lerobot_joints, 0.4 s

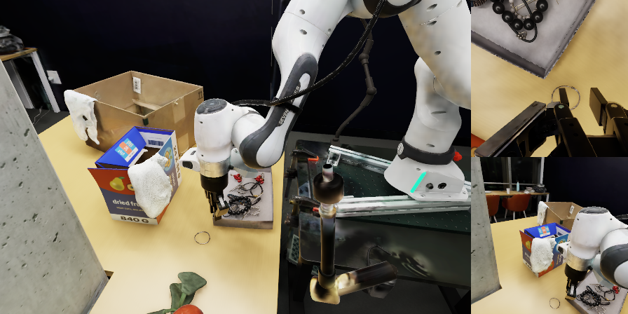R joints 11 41 10 -110 -16 151 -5, 576 226 98, 2 0 -100, -60 80 -1, 29. Camera 404 752 683, 17 -80 -57, -98 -21 0
{"j1.pos": 10.8, "j2.pos": 41.4, "j3.pos": 10.1, "j4.pos": -110.1, "j5.pos": -15.8, "j6.pos": 151.2, "j7.pos": -5.1, "grip.pos": 33}

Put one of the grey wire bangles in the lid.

{"j1.pos": 12.5, "j2.pos": 47.1, "j3.pos": 10.6, "j4.pos": -100.9, "j5.pos": -14.5, "j6.pos": 146.4, "j7.pos": -3.0, "grip.pos": 32}
